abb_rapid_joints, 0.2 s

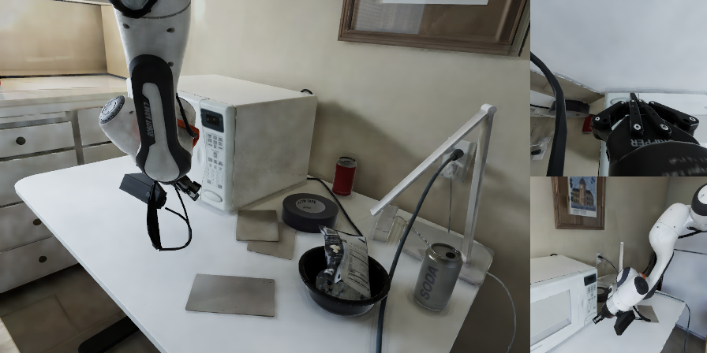R joints -28 36 40 -127 -135 155 124, 576 166 56, 63 7 -77, -8 100 2, 0. Camera 58 -508 479, 71 59 -39, 66 -75 7
MoveAbsJ [-28.3,35.5,40.2,-126.8,-135.1,155.1,124.3], vmax, fine, tool0;
g_MoveTo 0.2;

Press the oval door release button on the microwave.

MoveAbsJ [-27.0,36.5,38.8,-124.9,-134.0,155.6,121.5], vmax, fine, tool0;
g_MoveTo 0.0;
